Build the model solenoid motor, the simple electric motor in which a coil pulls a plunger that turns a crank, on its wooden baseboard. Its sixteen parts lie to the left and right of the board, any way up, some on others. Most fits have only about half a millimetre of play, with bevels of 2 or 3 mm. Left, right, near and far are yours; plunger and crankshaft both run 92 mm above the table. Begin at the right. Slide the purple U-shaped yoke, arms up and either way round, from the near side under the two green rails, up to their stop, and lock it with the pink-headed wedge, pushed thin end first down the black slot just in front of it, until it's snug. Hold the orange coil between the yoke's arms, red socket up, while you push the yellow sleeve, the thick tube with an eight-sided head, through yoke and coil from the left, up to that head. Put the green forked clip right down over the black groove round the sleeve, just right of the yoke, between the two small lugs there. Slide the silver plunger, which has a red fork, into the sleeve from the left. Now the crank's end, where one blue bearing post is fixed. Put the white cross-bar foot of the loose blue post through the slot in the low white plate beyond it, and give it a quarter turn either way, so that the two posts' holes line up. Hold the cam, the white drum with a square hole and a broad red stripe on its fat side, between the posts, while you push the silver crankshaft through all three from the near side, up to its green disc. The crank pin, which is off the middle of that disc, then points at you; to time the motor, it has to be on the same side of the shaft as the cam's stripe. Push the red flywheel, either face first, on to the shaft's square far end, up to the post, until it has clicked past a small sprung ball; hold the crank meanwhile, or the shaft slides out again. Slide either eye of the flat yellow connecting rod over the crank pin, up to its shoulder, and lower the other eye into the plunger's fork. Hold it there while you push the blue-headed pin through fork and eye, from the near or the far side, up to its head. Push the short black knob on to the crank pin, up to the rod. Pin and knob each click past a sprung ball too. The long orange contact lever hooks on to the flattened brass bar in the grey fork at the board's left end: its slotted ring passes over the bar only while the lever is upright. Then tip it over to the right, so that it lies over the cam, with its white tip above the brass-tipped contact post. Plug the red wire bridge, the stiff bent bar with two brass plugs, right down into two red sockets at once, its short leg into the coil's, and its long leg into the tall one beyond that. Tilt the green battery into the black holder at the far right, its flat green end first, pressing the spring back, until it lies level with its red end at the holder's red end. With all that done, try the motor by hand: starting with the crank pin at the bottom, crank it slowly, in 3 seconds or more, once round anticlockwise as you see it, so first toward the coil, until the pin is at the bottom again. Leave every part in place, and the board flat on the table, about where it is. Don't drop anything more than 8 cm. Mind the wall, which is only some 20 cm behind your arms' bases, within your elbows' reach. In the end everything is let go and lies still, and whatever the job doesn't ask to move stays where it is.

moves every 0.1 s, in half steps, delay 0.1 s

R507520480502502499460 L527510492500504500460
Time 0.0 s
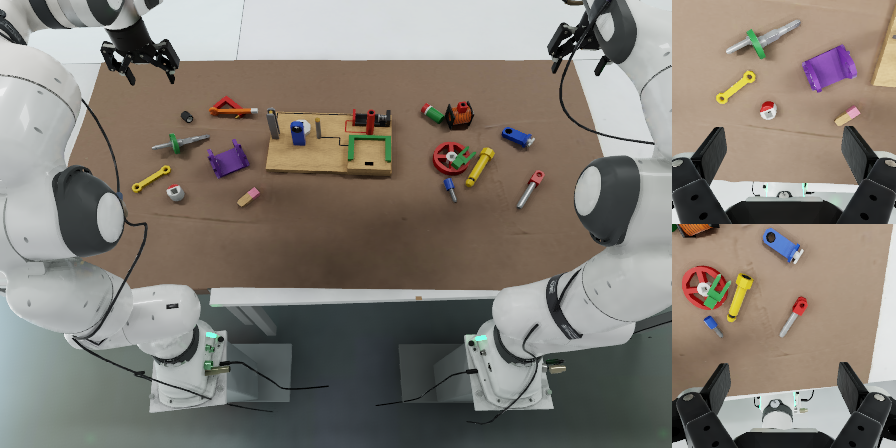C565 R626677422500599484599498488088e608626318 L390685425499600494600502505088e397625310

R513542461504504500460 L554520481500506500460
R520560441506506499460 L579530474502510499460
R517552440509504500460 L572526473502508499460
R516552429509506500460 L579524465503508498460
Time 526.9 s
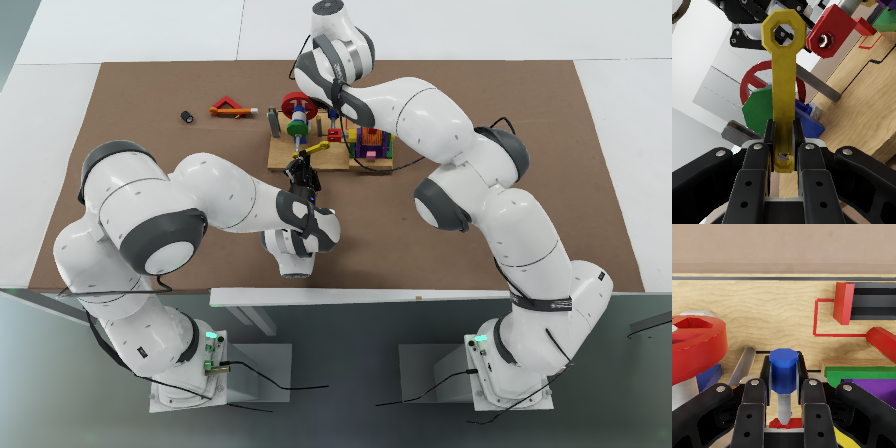C565 R492741449500600500600500498022e558665349 L473740416502500600556583499016e426633320

L497496499
L497496499
L499496498
L499496498
L499496498
L499496498
L499496498
L499496498
L499496498
L499496498
L499496498
L499496498
L499496503
L498498505
L497498511
L497500515
L496502514
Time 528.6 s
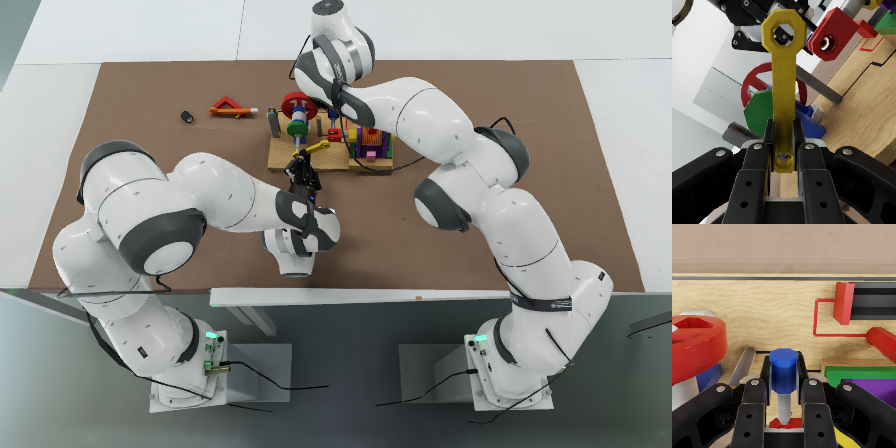C565 R492741449500600500600500498022e558665349 L473740417502500600556583499016e426633320

L497502511
L500502509
L501502506
L501502506
L501502506
L501502506
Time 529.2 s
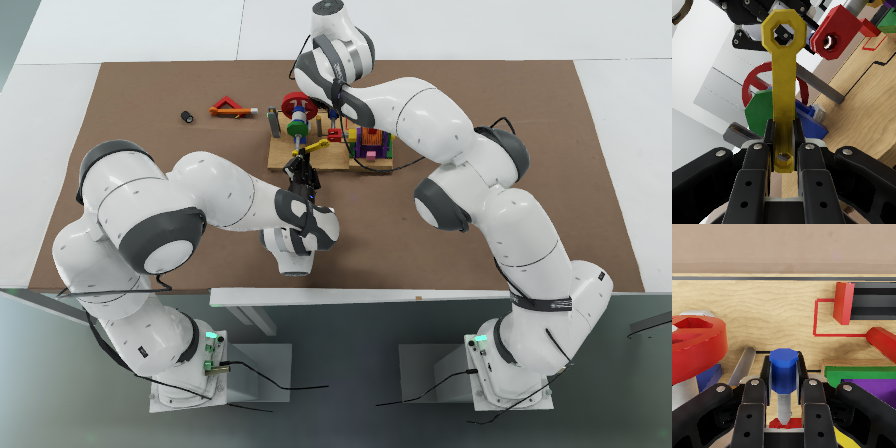C565 R492741449500600500600500498022e558665349 L473740417502500600556583499016e426633320

L499502507
L500502504
hold
hold
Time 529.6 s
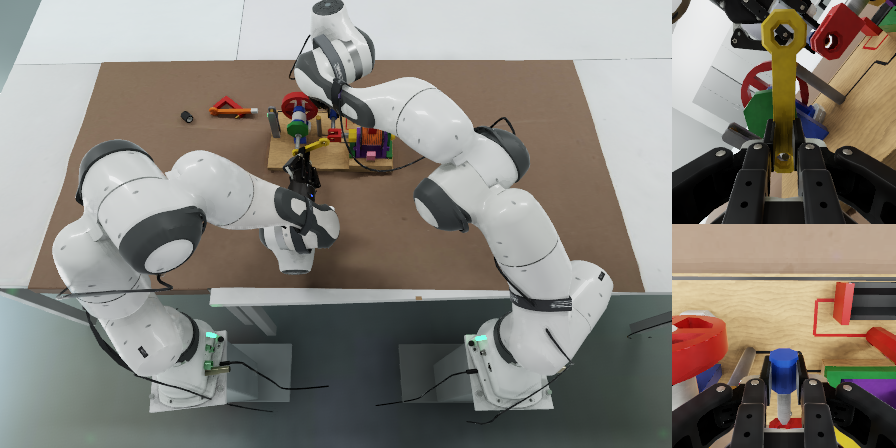C565 R492741449500600500600500498022e558665349 L473740418502500600556583499016e426633320

hold
L504506503
L507508508
L507508512
L506510519
L505508522
L505508525
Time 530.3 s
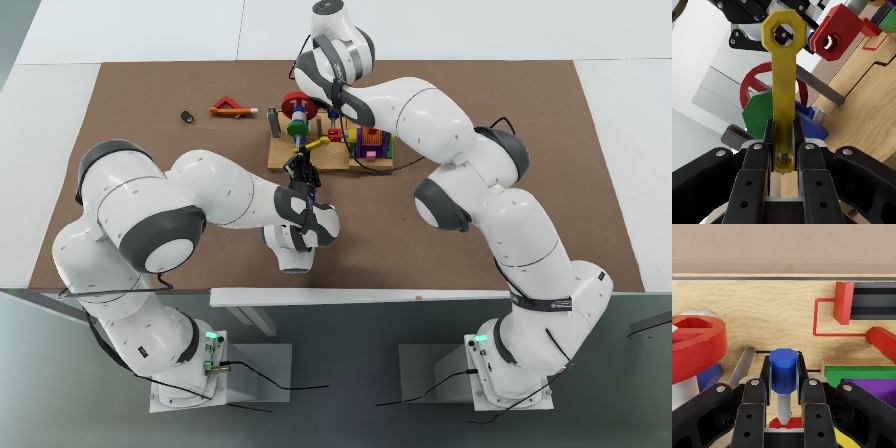C565 R492741449500600500600500498022e558665349 L473740419502501600556583498016e426633320

L506508527
L506508527
L508506530
L509506532
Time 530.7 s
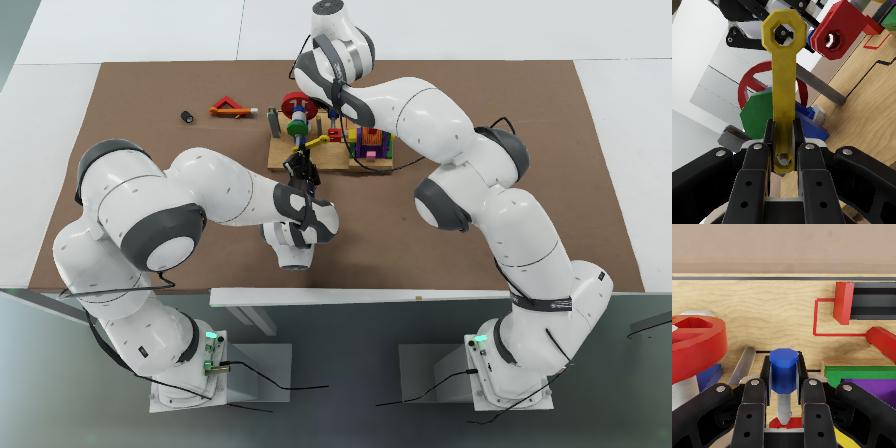C565 R492741449500600500600500498022e558665349 L473740421502502600556583497016e425633321

L508506530
L507506533
L507506533
L508506530
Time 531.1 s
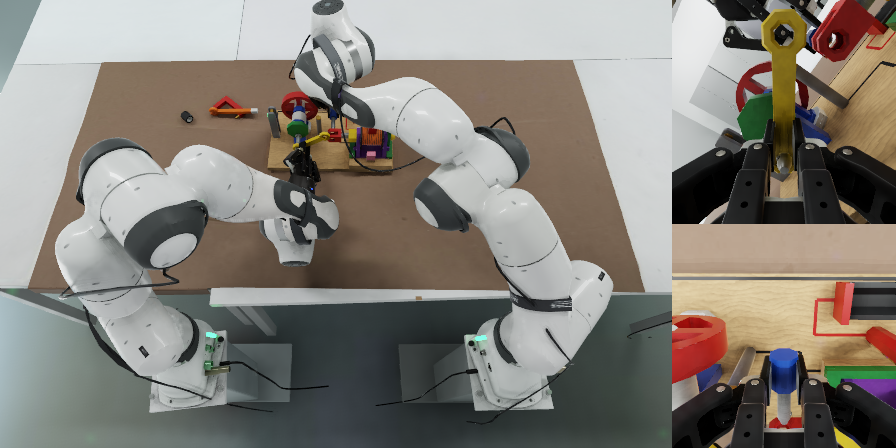C565 R492741449500600500600500498022e558665349 L473740424502502600556583497016e426634322

L508506530
L508506530
L507506528
L507506528
